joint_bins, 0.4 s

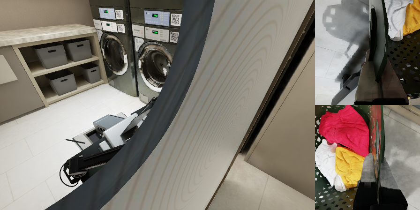R joints 61 138 -93 -4 -29 13, 304 130 370, 40 36 -84, 51 -85 -12, 3. L joints 23 95 -11 -17 -19 -9, 156 369 372, 4 -12 -99, 50 -86 12, 4. Camera 537 -355 1182, -56 59 -59, 72 69 0

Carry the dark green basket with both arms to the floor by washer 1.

139 156 78 154 126 128 0 185 154 141 111 107 175 0
